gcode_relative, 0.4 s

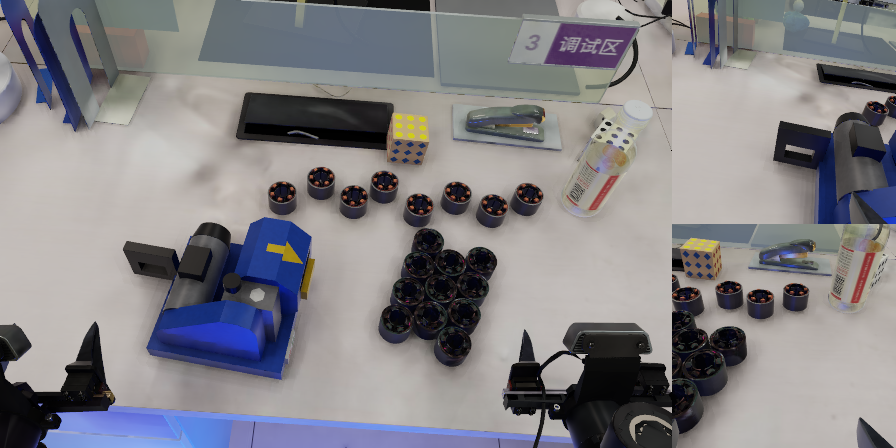R 265 -294 112, 95 -5 -31, -4 -100 6, 85. L 260 257 152, 98 -6 -19, -4 -99 13, 84. Camera 3 -2 715, 58 -5 -82, -3 -100 4

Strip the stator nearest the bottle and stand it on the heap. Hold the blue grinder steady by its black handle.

T1 G91 G1 X96.1 Y-11.9 Z-8.4 A5.3 B11.6 C-18.5 S69.7
T2 G91 G1 X41.0 Y-15.1 Z-13.4 A-7.9 B17.6 C16.8 S67.1
